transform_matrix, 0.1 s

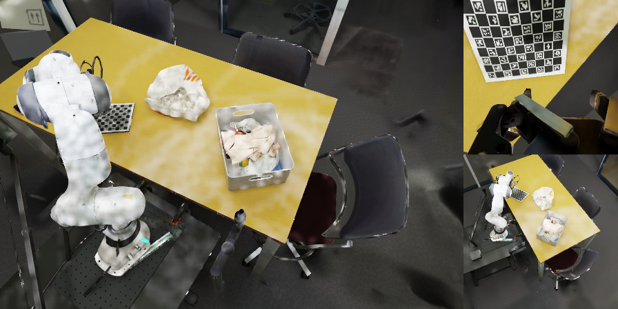R 279 607 133, -22 26 -94, -85 -53 5, 83. Camera -62 -489 1123, 47 26 -84, 52 -86 2
matrix: 0.483 -0.848 -0.216 0.279 -0.808 -0.527 0.262 0.607 -0.336 0.048 -0.941 0.133; gripper: 0.083

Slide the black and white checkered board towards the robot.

matrix: 0.579 -0.781 -0.234 0.275 -0.723 -0.625 0.295 0.689 -0.376 -0.002 -0.927 0.074
